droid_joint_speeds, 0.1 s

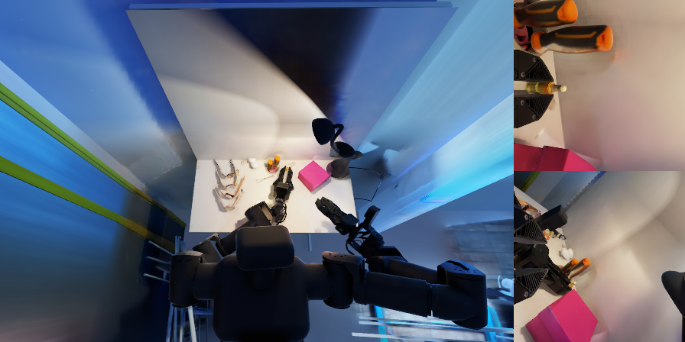R joints -26 -121 90 -148 -96 -40 24, 307 -249 167, 74 62 -24, 39 -70 -59, 29. L joints -18 4 -56 -94 21 16 44, 518 -132 18, 95 -24 -22, -24 -97 1, 15. Camera -9 1 1198, 40 1 -92, 1 -100 -1

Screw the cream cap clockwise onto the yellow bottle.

[0.00, 0.00, -0.01, -0.01, -0.01, 0.01, -0.01, 0.71, -0.01, -0.01, -0.01, -0.01, 0.01, -0.02, 0.01, 1.00]
